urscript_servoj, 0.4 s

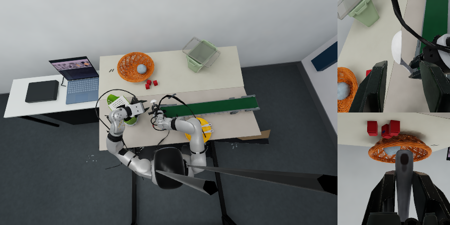R joints -132 -24 120 -6 -23 18 40, 369 63 166, 83 24 -51, -27 96 2, 16. L joints -84 67 -21 -1 -27 45 -76, 327 94 301, 42 -75 -51, -88 -19 -45, 33. Camera 53 -4 987, 30 -2 -95, -12 -99 -1
servoj([-2.2963, -0.4164, 2.1018, -0.0983, -0.3962, 0.3130, 0.6904]) # right
rq_move(206) # right
servoj([-1.4644, 1.1612, -0.3745, -0.0219, -0.4726, 0.7775, -1.3242]) # left
rq_move(153) # left

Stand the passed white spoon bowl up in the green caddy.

servoj([-2.2975, -0.4157, 2.0982, -0.0974, -0.3969, 0.3130, 0.6904]) # right
rq_move(255) # right
servoj([-1.4412, 1.1030, -0.3748, 0.0225, -0.4662, 0.7145, -1.2914]) # left
rq_move(149) # left
